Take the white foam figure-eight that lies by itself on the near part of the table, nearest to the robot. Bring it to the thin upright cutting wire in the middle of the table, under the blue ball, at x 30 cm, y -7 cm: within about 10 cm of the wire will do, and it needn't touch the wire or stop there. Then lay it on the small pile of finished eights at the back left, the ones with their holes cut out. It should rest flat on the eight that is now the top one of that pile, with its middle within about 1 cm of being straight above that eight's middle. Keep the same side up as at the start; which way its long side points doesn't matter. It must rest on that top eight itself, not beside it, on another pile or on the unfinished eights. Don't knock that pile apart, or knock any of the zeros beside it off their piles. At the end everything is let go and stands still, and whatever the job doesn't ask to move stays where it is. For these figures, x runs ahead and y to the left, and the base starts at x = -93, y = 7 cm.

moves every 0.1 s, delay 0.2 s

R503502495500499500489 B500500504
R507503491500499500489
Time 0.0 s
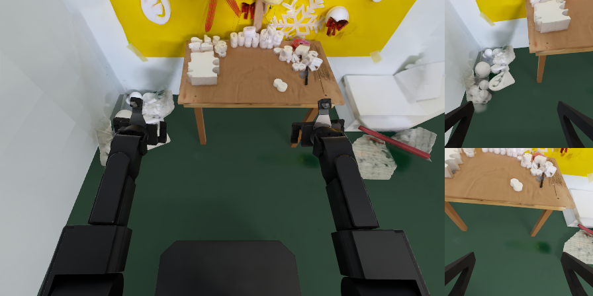C560 R570631350507555583599488500099e578607231 L436632351491554584599515501099e430606233

R515509477498497501493
R524510468498496500500
R536514457498496499500
R534516451498494500500
R534518447497494499500
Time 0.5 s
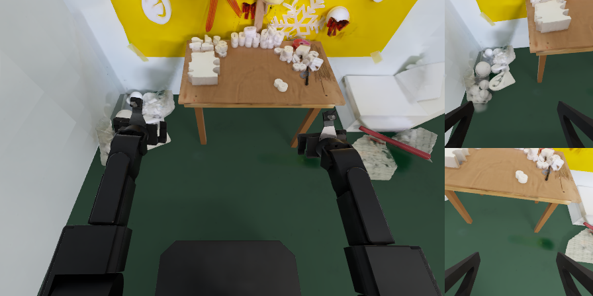C560 R574637338498558582599491509088e585604221 L436632351491554584599515501099e430606233

R534518447496494500500
R531517448497494500500
R531517448497494499500
R529521446496493500500
R529523445495493500500
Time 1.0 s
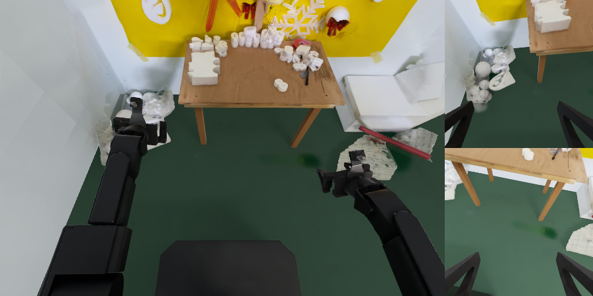C560 R587646312486561578597494522088e599594201 L436632351491554584599515501099e430606233

R531526443494494500500
R529526443495494500500
R527526445495495500500
R526526446494495499500
R522522455495495499500
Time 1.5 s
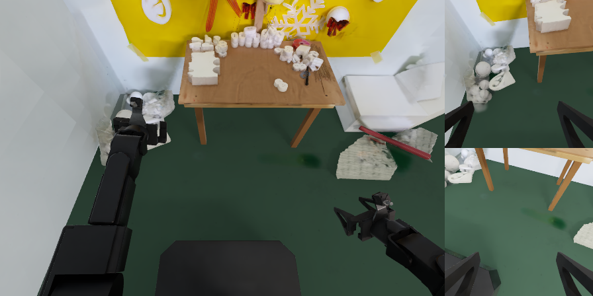C560 R598657283472563572593499537088e610581188 L436632351491554584599515501099e430606233

R519519462495496499500
R514513475496498498500
R509510481497498498500
R504506490
R504504494
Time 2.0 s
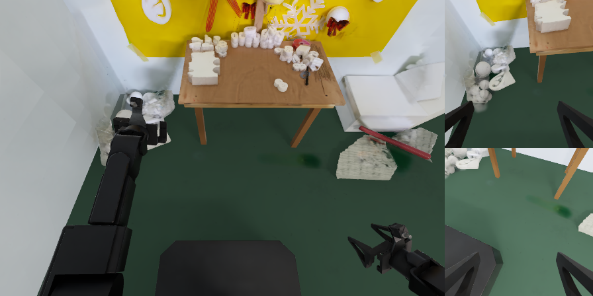C560 R604663270469566568591501541088e615575185 L436632351491554584599515501099e430606233

R503502497
R503502497
R503502497
R502502497
R502502498
R501501498
hold
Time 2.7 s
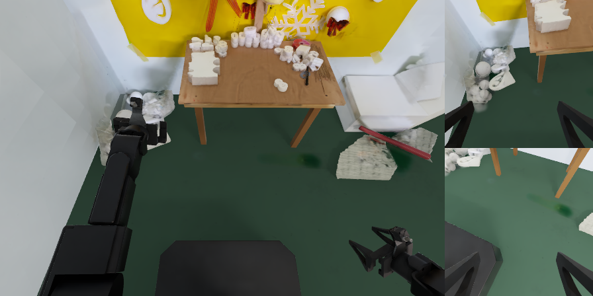C560 R604664270469567567591500542088e615575185 L436632351491554584599515501099e430606233

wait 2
B505500500
B510500501
B515500502
B519500502
B520500502
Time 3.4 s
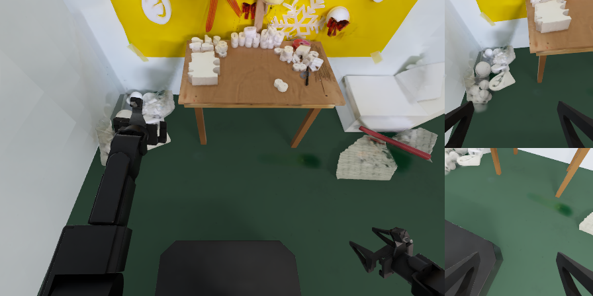C560 R604664269469567567591500542088e615575185 L436632351491554584599515501099e430606234

B521500503
B521500503
B521500503
B521500502
B520500502
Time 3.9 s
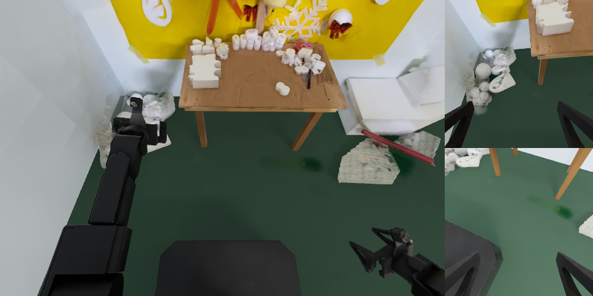C560 R604664269469567567591500542088e615575185 L436632351491554584599515501099e430606233

B520500503
B520500503
B520500503
B521500502
B521500502
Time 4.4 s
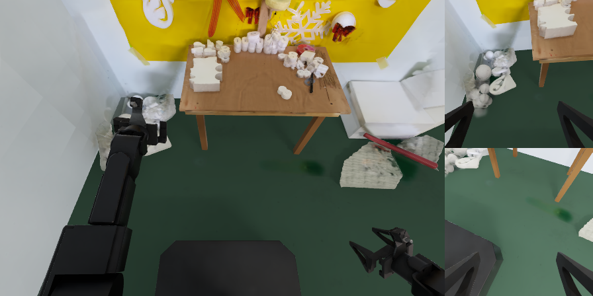C560 R604664269469567567591500542088e615575185 L436632351491554584599515501099e430606234

B521500502
B521500503
B520500503
B520500503
B520500503
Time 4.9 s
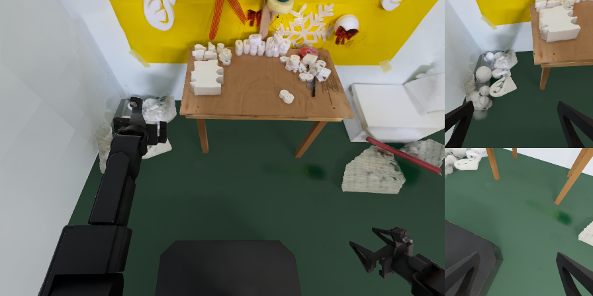C560 R604664269469567567591500542088e615575185 L436632351491554584599515501099e430606233

B521500503
B521500502
B521500502
B521500502
B521501503
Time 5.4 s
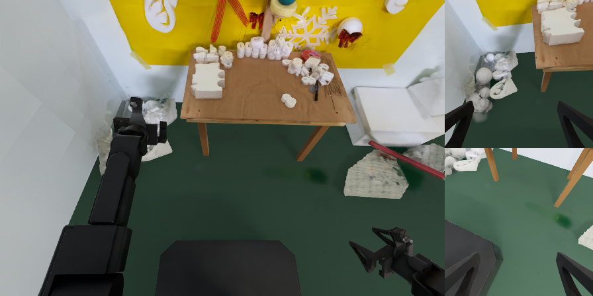C560 R604664269469567567591500542088e615575185 L436632351491554584599515501099e430606233

B520501503
B520501503
B520501503
B521501503
B521501502
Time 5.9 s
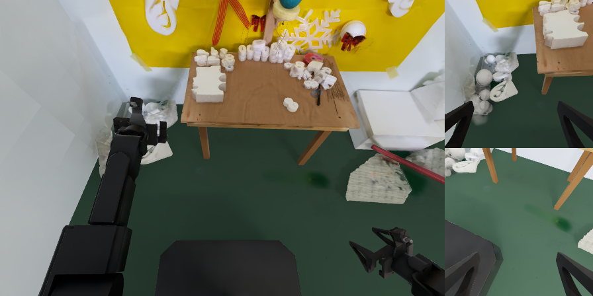C560 R604664269469567567591500542088e615575185 L436632351491554584599515501099e430606234

B521501502
B521501503
B521501503
B521501503
B520501503
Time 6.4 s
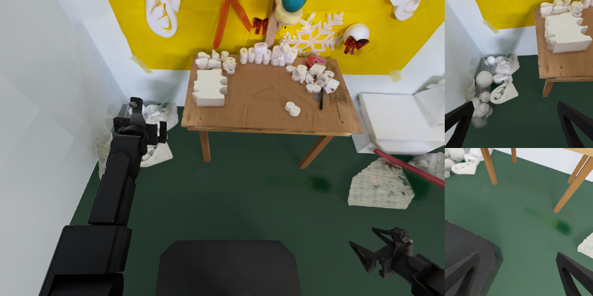C560 R604664269469567567591500542088e615575185 L436632351491554584599515501099e430606233

B520501502
B520501502
B520501502
B521501503
B521501503
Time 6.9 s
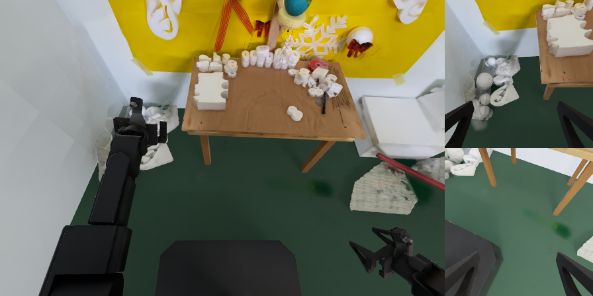C560 R604664269469567567591500542088e615575185 L436632351491554584599515501099e430606233

B521502503
B521502503
B521502503
B521501503
B521501502
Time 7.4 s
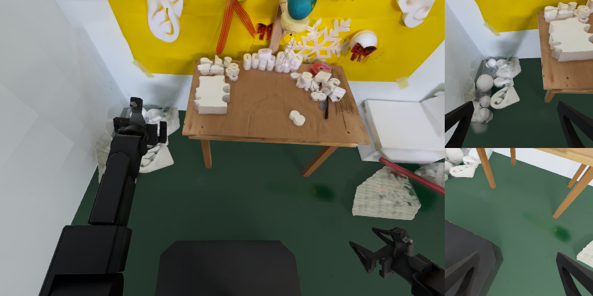C560 R604664269469567567591500542088e615575185 L436632351491554584599515501099e430606233

B520501502
B520501502
B520501503
B521501503
B521501503
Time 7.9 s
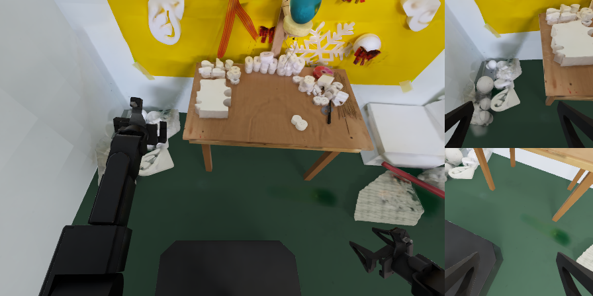C560 R604664269469567567591500542088e615575185 L436632351491554584599515501099e430606233

B521501503
B521501502
B521501503
B521501503
B520501503
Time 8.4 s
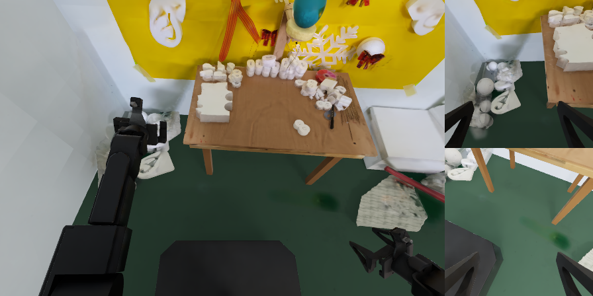C560 R604664269469567567591500542088e615575185 L436632351491554584599515501099e430606233

B520502502
B520502502
B520502502
B521501503
B521501503
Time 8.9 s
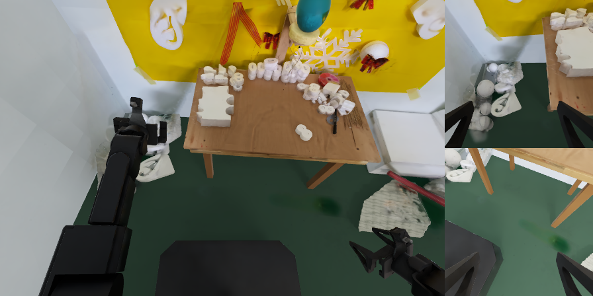C560 R604664269469567567591500542088e615575185 L436632351491554584599515501099e430606233

B521501503
B521501503
B521501502
B521501502
B521501503
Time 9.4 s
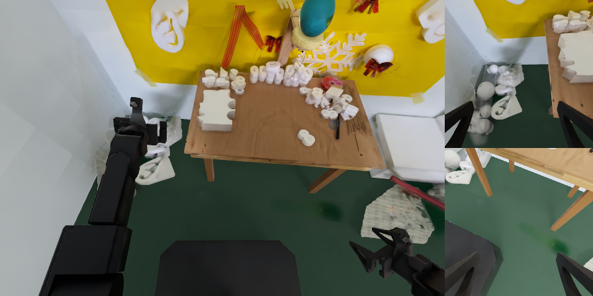C560 R604664269469567567591500542088e615575185 L436632351491554584599515501099e430606233

B521501503
B520501503
B520501503
B520501502
B521501502
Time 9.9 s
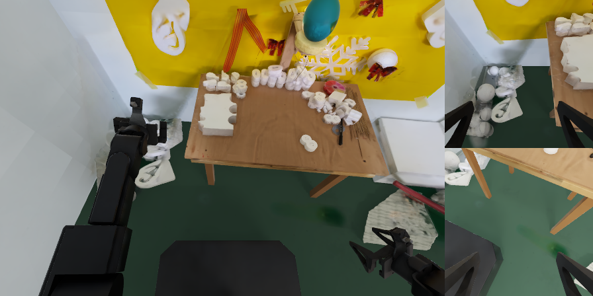C560 R604664269469567567591500542088e615575185 L436632351491554584599515501099e430606234

B521501502
B521501503
B521501503
B521502503
B521502503
